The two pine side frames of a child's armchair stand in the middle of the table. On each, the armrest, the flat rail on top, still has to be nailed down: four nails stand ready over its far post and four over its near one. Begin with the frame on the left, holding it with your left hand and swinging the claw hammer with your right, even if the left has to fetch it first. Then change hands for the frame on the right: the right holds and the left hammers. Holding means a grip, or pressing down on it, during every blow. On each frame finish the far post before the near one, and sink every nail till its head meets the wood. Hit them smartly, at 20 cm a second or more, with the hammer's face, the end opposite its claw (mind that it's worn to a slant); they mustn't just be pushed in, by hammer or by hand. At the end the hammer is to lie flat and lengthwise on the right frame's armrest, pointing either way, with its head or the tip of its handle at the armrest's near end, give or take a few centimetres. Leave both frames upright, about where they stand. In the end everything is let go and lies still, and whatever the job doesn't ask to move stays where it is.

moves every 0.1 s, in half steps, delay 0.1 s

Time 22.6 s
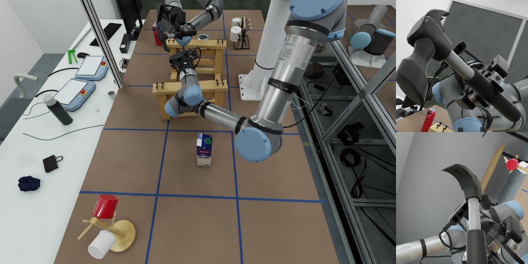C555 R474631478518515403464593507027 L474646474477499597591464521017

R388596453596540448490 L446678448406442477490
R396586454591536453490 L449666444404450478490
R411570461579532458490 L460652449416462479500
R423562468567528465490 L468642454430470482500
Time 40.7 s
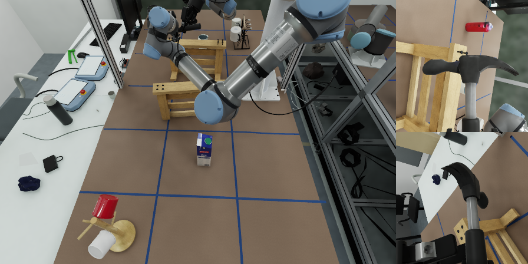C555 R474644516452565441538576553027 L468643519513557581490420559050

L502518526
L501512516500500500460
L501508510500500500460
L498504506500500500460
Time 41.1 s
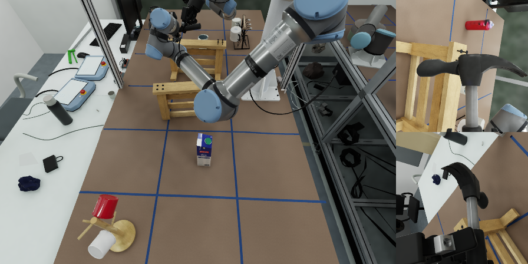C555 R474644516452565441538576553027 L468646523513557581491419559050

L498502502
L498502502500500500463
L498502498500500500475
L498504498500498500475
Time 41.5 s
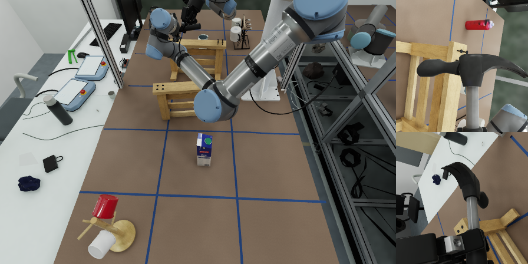C555 R474644516452565441538576553027 L468646523513557581491419559025

L498502498500498500475
L498502498
L498502498
L498502498
hold
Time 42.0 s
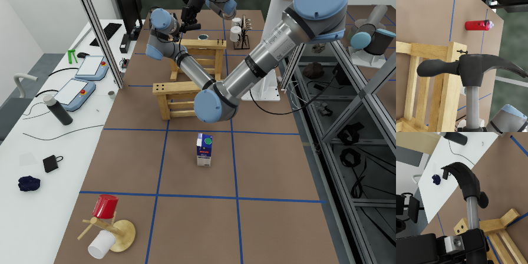C555 R474644516452565441538576553027 L468646523513557581491419558025

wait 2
R502500502500500500523
R502498502500500500523
R502498504500500500523
R504496504500500500523
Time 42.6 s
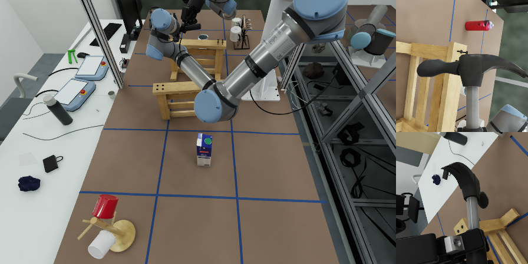C555 R474644516452565441538576553029 L468646523513557581491419558025

R522472528500500500519
R540448551
R556432598489502487500
R565424637478504474500
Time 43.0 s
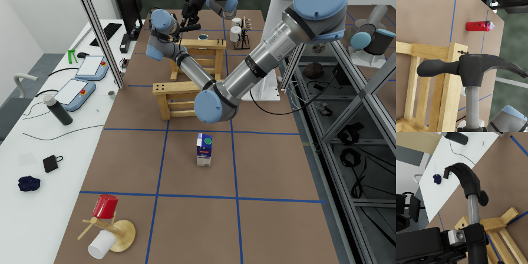C555 R477640518452564440538576552050 L468647523513557581490419559025

R566468667460504455500 L487502533500490496490
R561512686449504442500 L471504569501478492490
R555572682445504438460 L451508616501462486490
R548616675445504438460 L436512652501450482490
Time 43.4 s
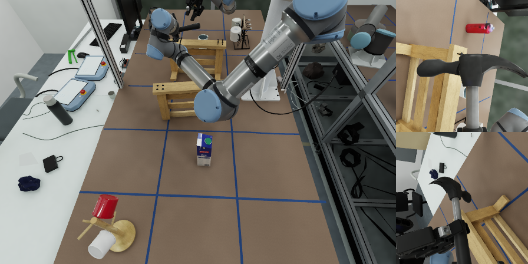C555 R484635536461562432550576540050 L466647526510557581487420558025

R543654659451504444460 L426516674500438478490
R538680647456502449490 L421520687498430478490
R533694632460502455464 L421526691496424478490
R530700620465502459478 L423530693496420478490
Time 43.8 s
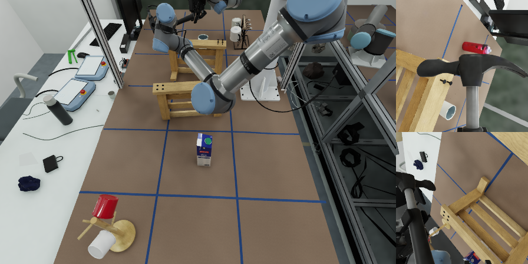C555 R489651554474553420568569524015 L458649545495557582467422553025

R526692596471502466490 L432534680495418482490
R520680577478502474490 L441534669493418485490
R514654553484502481500 L455530642491426489490
R509630535491502489500 L465524619491432491490
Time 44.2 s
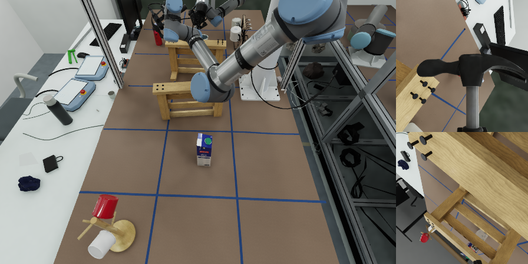C555 R491674566481546413578561515000 L449653567473560575445426539025

R506592522495500492500 L478516582494452494490
R503560514 L488510553496468496490
R503534508 L496504528498482498490
R500518506 L499500516498492500490
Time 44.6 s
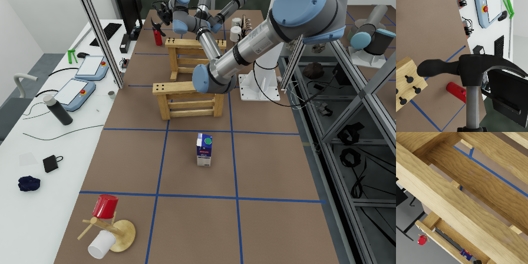C555 R492686569482544412580559513000 L445655578459563566435429528025

R500510504 L501498508
R500506502 L502498506
L502498504
hold
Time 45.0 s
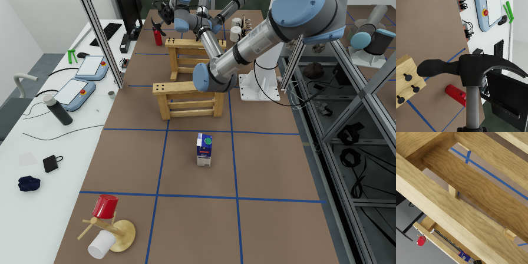C555 R492688569482544412580558513000 L445656580458564564434429527025

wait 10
R498506502
R498512502
R498518504
R500524504
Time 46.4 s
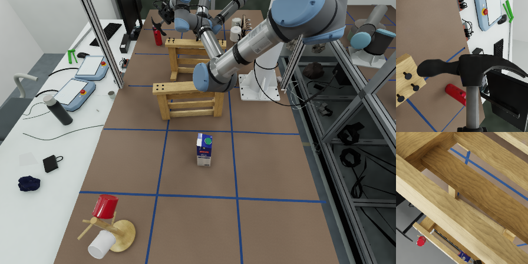C555 R492688569482544412580558513000 L445655580458564564435429527025

R502520504
R502516502
R502512502
R502512502
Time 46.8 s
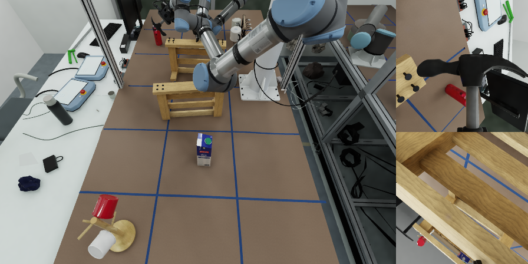C555 R492690570482543412580559512000 L445655580458564564435429527025

R502510502
R502510502
R502510502
R502510502
R502510502 L518496529
R502510502 L539494555502500502490
R502510502 L539494555
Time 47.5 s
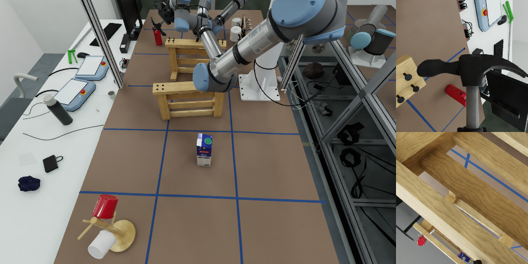C555 R492690570482543411580559512000 L445655580457564564435429527025

R502510502 L534494549
R502510502 L520640530
R502510502 L514786519
R502510502 L509632511
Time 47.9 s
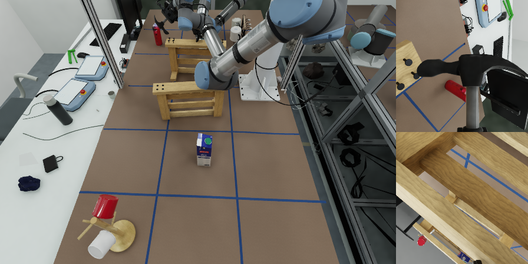C555 R492690570482543411580559512000 L449659586457563565435428526025

R502510502 L506440502
R502510502 L510364527
R502510502 L511354557
R502510502 L509388559
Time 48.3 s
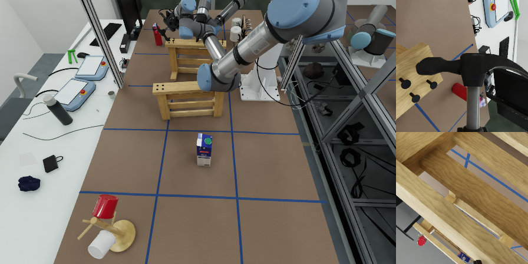C555 R492690570482543411580559512000 L449666588457563564435429526025

R502510502 L508440550
R502510502 L504616530
R502510502 L503774518
R502510502 L505628512
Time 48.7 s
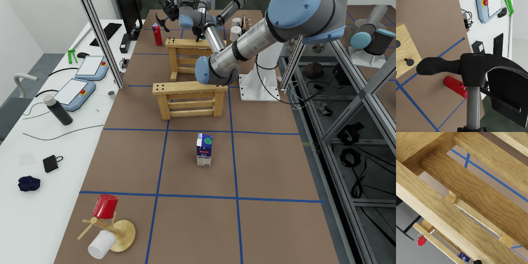C555 R492690570482543411580559512000 L450660594457563565435428526025

R502510502 L506438502
R502510502 L538364495
R502512502 L566352493
R502510502 L562388497
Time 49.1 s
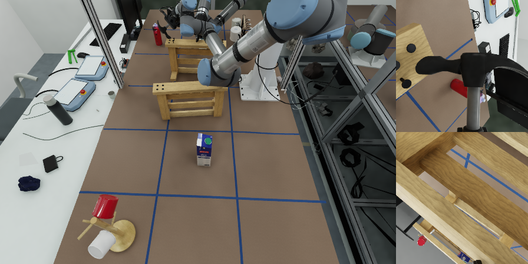C555 R492690570482543411580559512000 L451666594457563564435429526025

R502510502 L552440498
R502510502 L534620499
R502510502 L518780499
R502510502 L510632501
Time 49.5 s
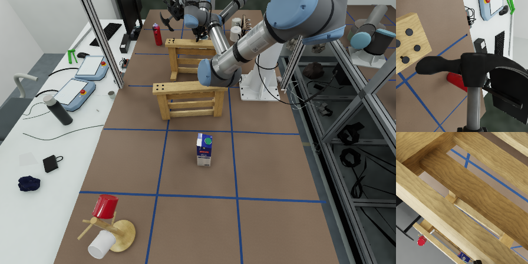C555 R492690570482543411580559512000 L457660594457563565435428526025

R502510502 L508438499
R502510502 L505362467
R502510502 L501352438
R502510502 L498386444
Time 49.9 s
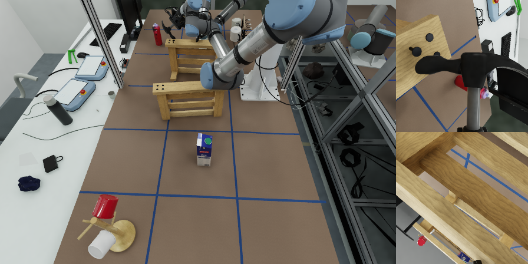C555 R492690570482543411580559512000 L457666593457563565435429527025

R502510502 L500442454
R502510502 L500620470
R502510502 L501778484
R502510502 L502630494
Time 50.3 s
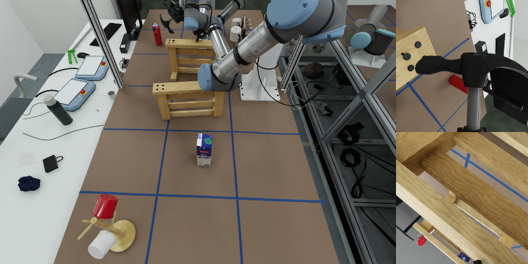C555 R492690570482543411580559512000 L457660588457563565435428526025

R502510502 L506438496
R502510502 L533360517
R502510502 L558348542
R502510502 L554384546
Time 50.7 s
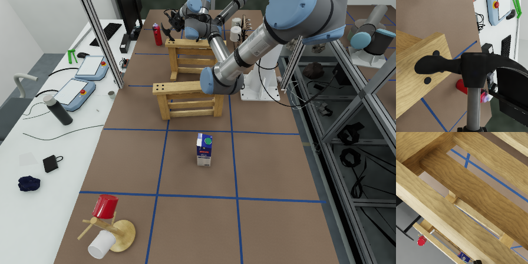C555 R492690570482543411580559512000 L457666588457563564435429526025

R502510502 L545438537
R502510502 L532470526
R502510502 L517484515
R502510502 L511490509
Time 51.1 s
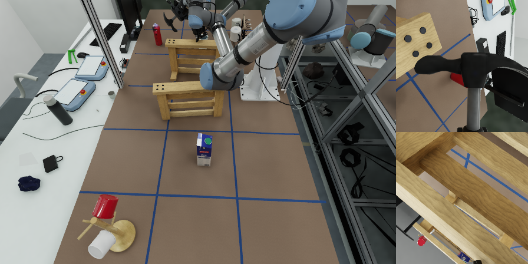C555 R492690570482543411580559512000 L463656592457563565435429526025

R502510502 L507494507
R502510502 L506494506
R502510502 L504496504
R502510502
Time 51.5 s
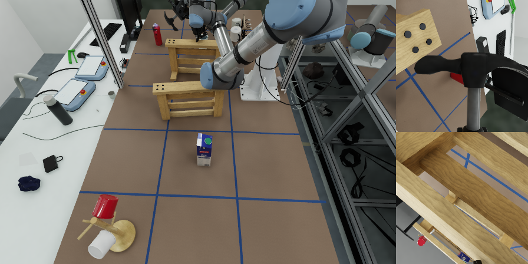C555 R492690570482543411580559512000 L464655593457563565435429526025

R502510502
R502510502
R502510502
R502510502 L535502487498514496490
R502510502 L572502476496528494490
R502510502 L621504462493546491490
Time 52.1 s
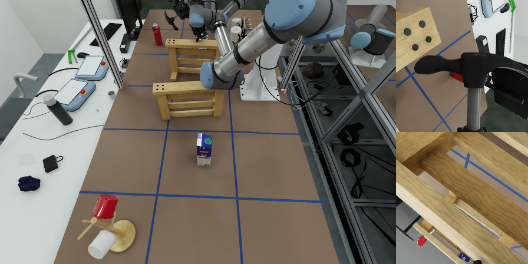C555 R492690570482543411580559512000 L465654593458563566436429527025

R502510502 L656506449493558489490
R502510502 L682504441493568489490
R502510502 L698504436495574488490
R502510502 L705504433497578488490
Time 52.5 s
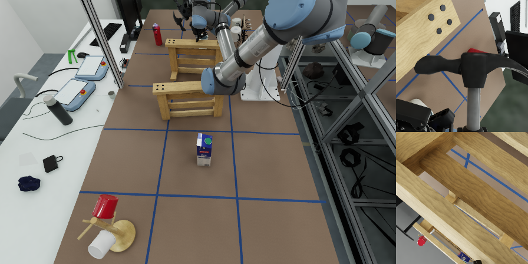C555 R492690570482543411580559512000 L482655588476566571440432543025

R502510502 L711504433499580488490
R502510502 L713504433501582488490
R502510502 L713502433505582490490
R502510502 L711502433507582489490
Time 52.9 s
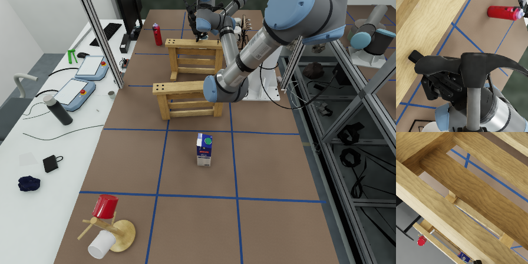C555 R492690570482543411580559512000 L507655581504567574455435561025

R502510502 L711502433511580489490
R502510502 L698500436513576491490
R502510502 L686500439513570491490
R502510502 L660502447513560491490
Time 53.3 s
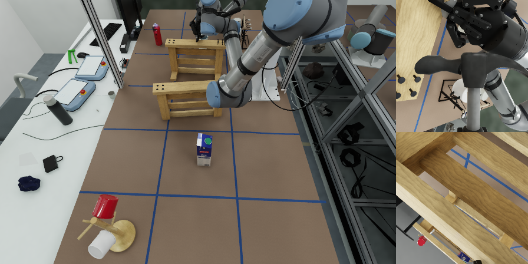C555 R492690570482543411580559512000 L532655574531563571474434570025

R502510502 L641502453511552493490
R502510502 L600502466510536495490
R502510502 L564502477506524496490
R502510502 L535502485504514498490
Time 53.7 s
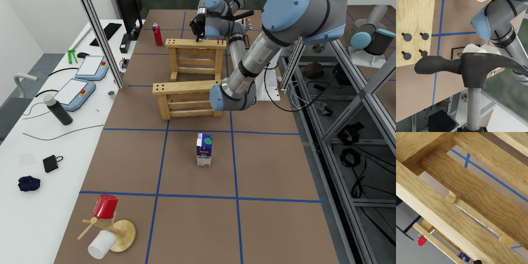C555 R492690570482543411580559512000 L549654568548559565488431571025

R502510502 L517502493502506498490
R502510502 L508504495
R502510502 L504504498
R502510502 L502504498
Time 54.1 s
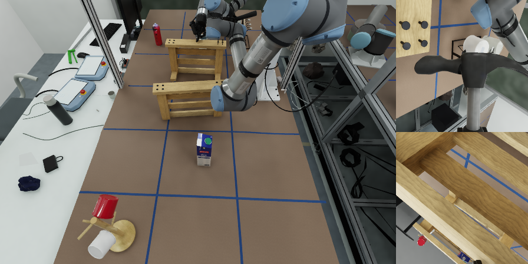C555 R492690570482543411580559512000 L552654567551558564490430571025

R502510502
R502510502
R502510502
R502510502
R502510502
R502510502 L499496534504494502490
R502510502 L500494570508490503490
R502510502 L501494568508490503490
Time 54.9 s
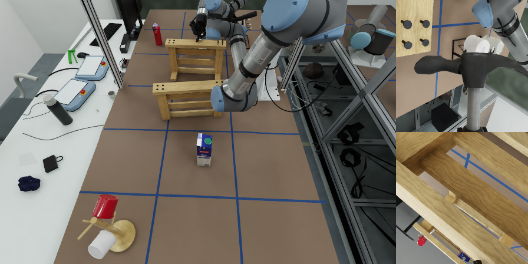C555 R492690570482543411580559512000 L553655568551557564490430570025

R502510502 L502492556506492502490
R502510502 L501640534504496502490
R502510502 L501786518
R502510502 L501634510
